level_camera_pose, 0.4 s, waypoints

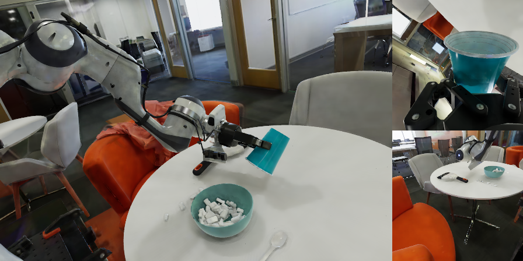R 141 392 649, 78 22 -58, 36 61 71, 75. Camera 535, -9 40 91, 98 22 0
R535598412578522442536561571075

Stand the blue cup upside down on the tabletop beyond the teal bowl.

R530599411577520439555529578034
